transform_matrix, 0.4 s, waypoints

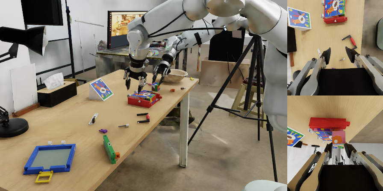R 602 -85 95, 6 78 -62, -100 4 -5, 38. L 592 209 142, 29 -32 -90, -96 -8 -27, 46. Camera 121 1120 484, 40 -86 -33, -91 -42 0
right matrix: 0.012 -0.998 0.061 0.602 -0.620 0.041 0.783 -0.085 -0.784 -0.047 -0.619 0.095; gripper: 0.038
left matrix: -0.011 -0.958 0.285 0.592 -0.945 -0.084 -0.316 0.209 0.327 -0.273 -0.905 0.142; gripper: 0.046

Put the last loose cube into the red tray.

right matrix: -0.008 -0.999 0.052 0.602 -0.541 0.048 0.840 -0.068 -0.841 -0.022 -0.540 0.094; gripper: 0.027
left matrix: -0.009 -0.958 0.287 0.591 -0.945 -0.086 -0.315 0.209 0.327 -0.274 -0.905 0.141; gripper: 0.047
